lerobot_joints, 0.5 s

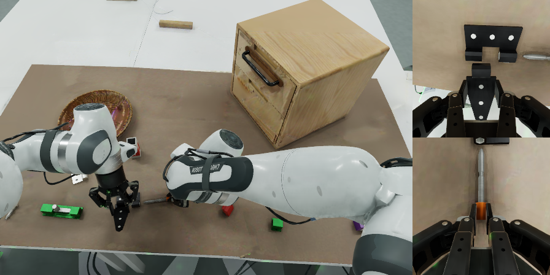R joints 27 16 24 -128 50 155 -95, 345 128 19, -11 51 -85, 98 19 -1, 14. L joints -16 -16 0 -151 -11 112 -22, 285 271 52, -41 -7 -91, 24 -97 -4, 43. Camera -2 -3 862, 57 3 -82, 5 -100 0
{"right_j1.pos": 26.6, "right_j2.pos": 15.8, "right_j3.pos": 24.0, "right_j4.pos": -128.2, "right_j5.pos": 50.1, "right_j6.pos": 154.6, "right_j7.pos": -94.7, "right_grip.pos": 15, "left_j1.pos": -15.6, "left_j2.pos": -15.9, "left_j3.pos": 0.0, "left_j4.pos": -150.8, "left_j5.pos": -11.1, "left_j6.pos": 111.8, "left_j7.pos": -21.6, "left_grip.pos": 49}

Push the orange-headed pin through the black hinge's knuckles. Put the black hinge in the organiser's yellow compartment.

{"right_j1.pos": 26.6, "right_j2.pos": 15.8, "right_j3.pos": 24.0, "right_j4.pos": -128.2, "right_j5.pos": 50.1, "right_j6.pos": 154.6, "right_j7.pos": -94.7, "right_grip.pos": 3, "left_j1.pos": -16.2, "left_j2.pos": -14.9, "left_j3.pos": 0.3, "left_j4.pos": -150.7, "left_j5.pos": -13.5, "left_j6.pos": 113.8, "left_j7.pos": -18.9, "left_grip.pos": 38}
